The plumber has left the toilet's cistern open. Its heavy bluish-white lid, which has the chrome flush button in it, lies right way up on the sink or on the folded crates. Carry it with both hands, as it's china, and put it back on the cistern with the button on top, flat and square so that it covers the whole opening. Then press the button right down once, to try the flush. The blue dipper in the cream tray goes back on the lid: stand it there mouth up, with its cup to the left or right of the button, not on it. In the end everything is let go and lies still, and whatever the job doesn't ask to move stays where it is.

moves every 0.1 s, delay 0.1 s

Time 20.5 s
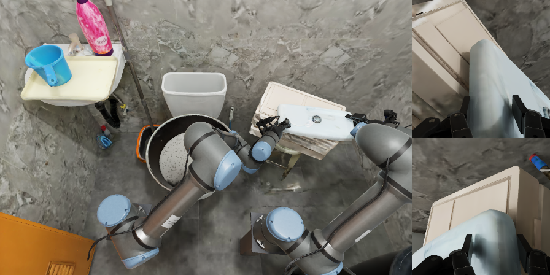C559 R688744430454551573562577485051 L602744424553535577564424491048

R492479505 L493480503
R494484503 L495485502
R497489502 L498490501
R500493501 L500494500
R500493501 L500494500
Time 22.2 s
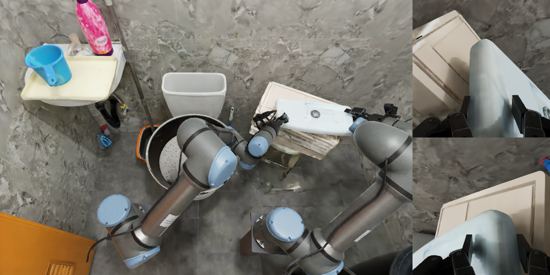C559 R683736432455551573563576486051 L597736426553534578563423491048

R486492506 L487492505
R486493506 L487493504
R486493505 L487493504
R486493505 L487493503
R487492505 L488493504
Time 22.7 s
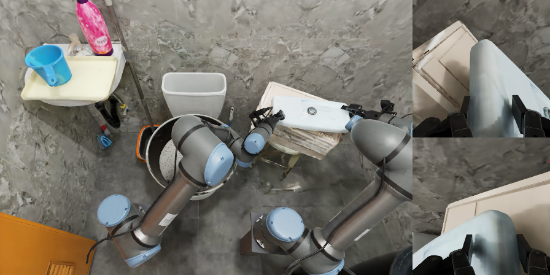C559 R678733434455551573563577486051 L592733428552534578564424491048

R487493505 L488493504
R487493505499499500490 L488493504
R486493505 L487493503500499500490
R486493505 L487493504
R486493505 L487493504
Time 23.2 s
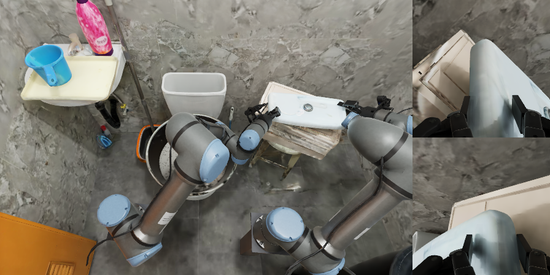C559 R672729437454551573563576486050 L586729430551534579564424492048

R485494505 L487494504
R485495506 L486494504
R485496506 L486495504
R485496506500499500490 L486495504
R485495505 L487495504
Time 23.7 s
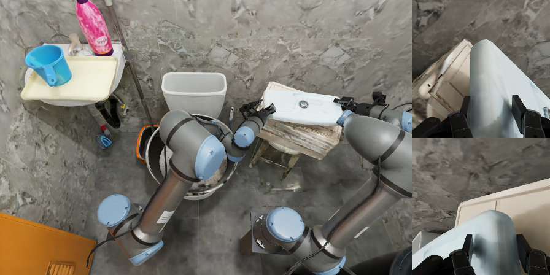C559 R666726439454551573563577487050 L580726432551534579564424492048

R486495505 L487495504
R485496506 L486495505
R484498506 L486497504500499500490
R484499506 L486497504
R484499505 L486498504
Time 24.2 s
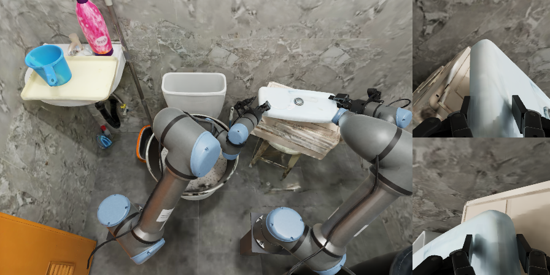C559 R659723442453551572563576487050 L573724434550534579564424492048

R484498506 L485497505
R484498506500499500490 L486498504
R484499506 L486498504
R484501506 L486500504
R484501506 L486500505
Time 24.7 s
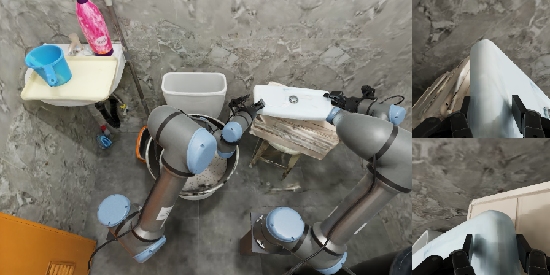C559 R653722445453551572563576488050 L567723437550534580564424493047

R484501506 L486500505500499500490
R484501506 L486500504
R484501506499499500490 L486500504
R484502506 L486501504
R484502505 L486501504
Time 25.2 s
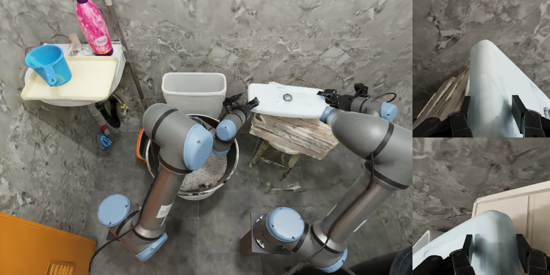C559 R646722448453551572564576488050 L560722439549534580564424493047

R483502506 L485501505
R484501506 L486501505
R484501506 L486501504
R484502506500499500490 L487501503500499500490
R484502506 L486501503
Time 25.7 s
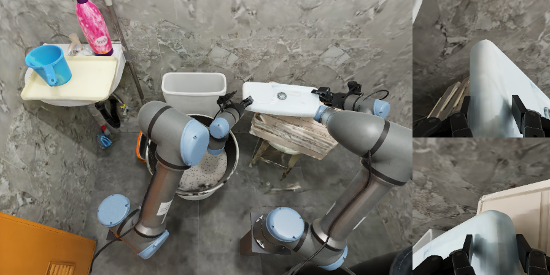C559 R639722450452551571564576488050 L553722441549534580564423493047

R484502506 L486501504
R483503506 L485502505
R483503506 L486502505
R484502506 L486501505
R484502506 L486501504
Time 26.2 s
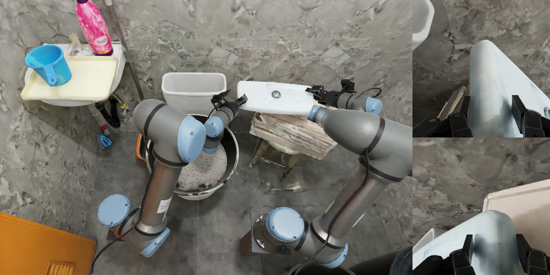C559 R632722453452551571564576489050 L546723444548534581564424494047

R484502506 L486501504
R484502506499499500490 L486501504
R484502506 L486501504500499500490
R484502506 L486501504
R484501506 L486501504
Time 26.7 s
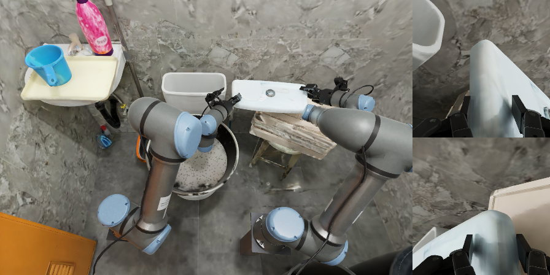C559 R626723456451551571564576489050 L540723446547534581564424495047

R484502505 L486501504
R484502506 L487501504
R484502506500499501490 L486501504
R484502506 L486501504
R483503506 L486502504
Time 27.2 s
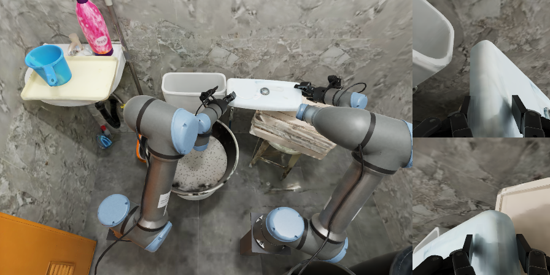C559 R619722459451551571564576490050 L533723448547534582564423495047

R483504507 L486502505
R484506506 L487503504
R484506506 L487503504499500500490
R483506506 L487503503
R483506506499499500490 L486502504
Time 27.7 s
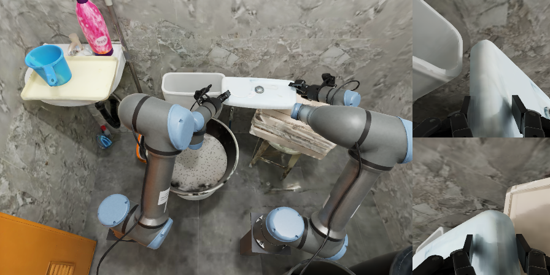C559 R612722462450550571564577490049 L526723450547534582564423495047

R483506505 L486502504
R483506506 L486502504500500500490
R483506506 L486502504
R483506506 L487502504
R484506506 L487502504
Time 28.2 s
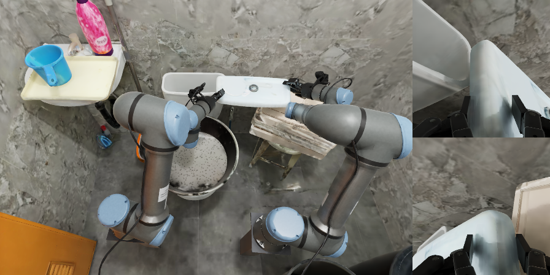C559 R605722465450550570564576491049 L519723453546534582564423496047

R483506506 L487502504500499500490
R483506506499499500490 L486502504
R483506506 L486502504
R483506506 L486502504
R483506507 L487501504
